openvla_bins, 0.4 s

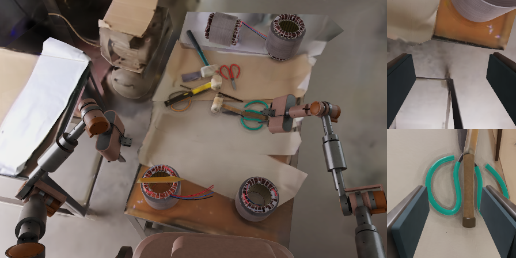R 288 -48 1412, -45 7 89, 21 -96 18, 41. L -249 81 1207, 17 50 85, -7 87 -49, 56. Camera 1329, 2 -45 -89

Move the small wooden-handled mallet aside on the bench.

145 124 145 131 127 127 130 128 128 128 128 128 128 183
